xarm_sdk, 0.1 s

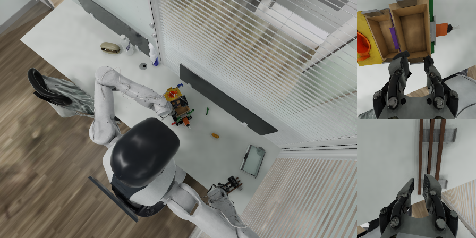R 182 -499 56, 37 -28 -89, -33 -93 16, 19. L 360 106 207, 29 -16 -94, -49 -87 -1, 29. Camera 139 -96 1312, 17 13 -98, 63 -77 1
right.set_servo_cartesian([182.1, -498.7, 56.3, 169.9, -25.6, -14.8])
right.set_gripper_position(135)
left.set_servo_cartesian([360.0, 106.5, 207.5, -179.7, -19.3, -29.7])
left.set_gripper_position(208)

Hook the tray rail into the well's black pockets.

right.set_servo_cartesian([182.3, -498.7, 56.6, 169.9, -25.6, -14.8])
right.set_gripper_position(140)
left.set_servo_cartesian([359.9, 106.6, 201.3, -179.7, -19.2, -29.7])
left.set_gripper_position(0)
